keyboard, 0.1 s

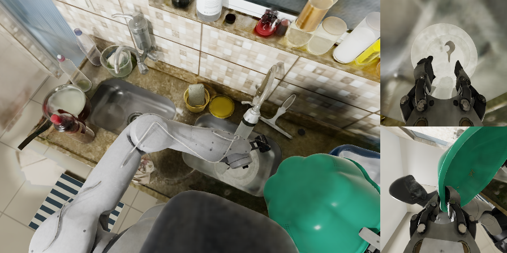R 334 447 -53, -77 2 64, 18 97 18, 6. L 236 913 187, 32 94 12, 32 1 -95, 47. Camera 872, 0 94 35, 100 0 0

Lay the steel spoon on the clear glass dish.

R> x6 L> a2 r3 w2
